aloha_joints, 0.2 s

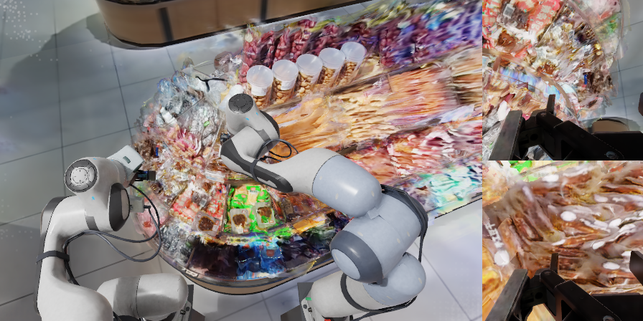R joints 10 0 25 -114 -10 125 48, 509 18 1222, 23 0 -97, 14 99 3, 76. L joints 4 -62 6 -158 2 126 8, 353 361 1298, 49 1 -87, 0 100 1, 88. Camera -111 35 2120, 53 -2 -85, -2 -100 1
[0.071, -1.079, 0.111, -2.762, 0.039, 2.197, 0.133, 1.00, 0.176, -0.003, 0.439, -1.986, -0.173, 2.173, 0.841, 0.86]

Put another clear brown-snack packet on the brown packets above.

[0.071, -1.079, 0.111, -2.762, 0.039, 2.197, 0.133, 1.00, 0.175, -0.018, 0.437, -2.001, -0.165, 2.176, 0.837, 0.87]
